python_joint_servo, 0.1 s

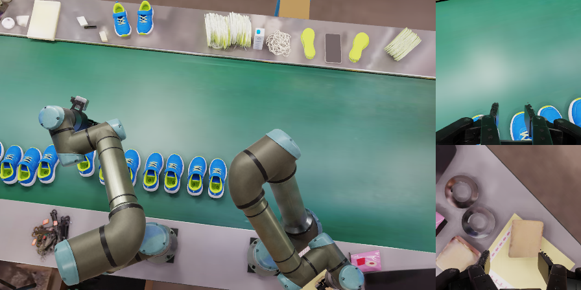R joints -48 -123 155 -122 -90 -182, -56 -447 51, 0 0 -100, -71 70 0, 63. L joints 118 -95 115 -125 -103 -138, 399 509 229, 33 -9 -94, -26 -97 0, 35. Camera -132 -39 1714, 32 4 -95, 12 -99 0
right.servo_j([-0.829, -2.149, 2.697, -2.122, -1.573, -3.176])
right.gripper.move(0.063)
left.servo_j([2.061, -1.667, 2.011, -2.182, -1.802, -2.412])
left.gripper.move(0.035)

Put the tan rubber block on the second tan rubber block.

right.servo_j([-0.903, -2.160, 2.707, -2.120, -1.573, -3.193])
left.gripper.move(0.036)
